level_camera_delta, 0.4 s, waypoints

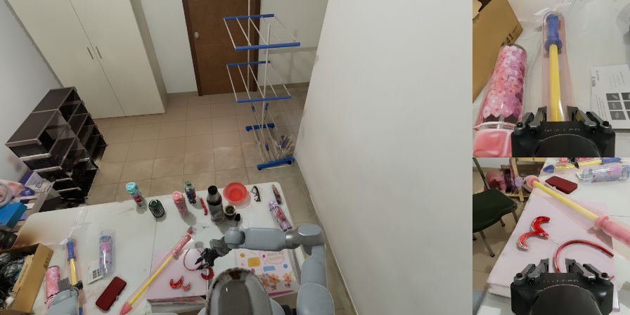R -246 1256 387, -71 67 -21, -27 2 96, 27. L -928 1355 335, -49 75 45, 83 24 51, 35. Camera 1375, -2 73 68, 100 3 0

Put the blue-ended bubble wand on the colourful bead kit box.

R599472555484538516552 L494502502499500501466
